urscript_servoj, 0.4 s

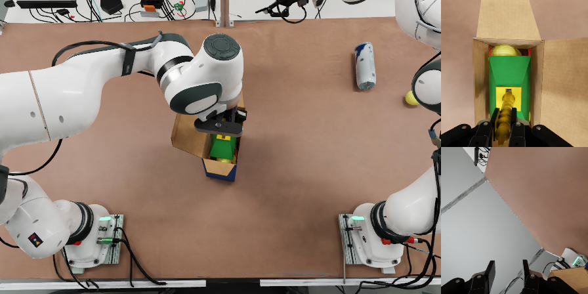R joints 3 34 19 -77 66 107 25, 651 -91 404, -15 94 -31, -61 -34 -72, 40. L joints -46 4 -17 -111 2 116 126, 273 19 297, 0 -1 -100, 17 99 -1, 19. Camera -81 21 1039, 35 1 -94, 0 -100 -1
servoj([0.0457, 0.5892, 0.3315, -1.3475, 1.1523, 1.8741, 0.4391]) # right
rq_move(142) # right
servoj([-0.8017, 0.0785, -0.3028, -1.9408, 0.0273, 2.0194, 2.1973]) # left
rq_move(201) # left

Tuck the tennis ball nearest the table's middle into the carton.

servoj([0.0465, 0.5829, 0.3280, -1.3536, 1.1503, 1.8744, 0.4417]) # right
rq_move(141) # right
servoj([-0.7998, 0.0713, -0.3018, -1.9575, 0.0322, 2.0181, 2.1876]) # left
rq_move(255) # left
